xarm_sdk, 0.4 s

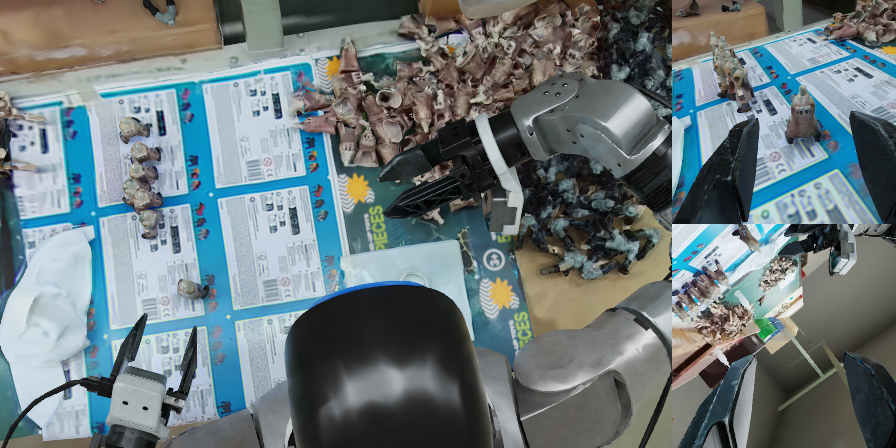R 216 -50 209, -16 92 -37, -77 11 62, 47. L 146 196 71, 90 -40 -18, -42 -90 -11, 47. Camera 15 39 1004, 22 -4 -97, -18 -98 0
right.set_servo_cartesian([216.0, -50.4, 208.5, 120.5, 43.6, -147.9])
right.set_gripper_position(488)
left.set_servo_cartesian([145.9, 195.5, 70.6, -149.7, -77.7, -54.8])
left.set_gripper_position(488)

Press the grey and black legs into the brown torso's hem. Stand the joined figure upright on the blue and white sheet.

finish()
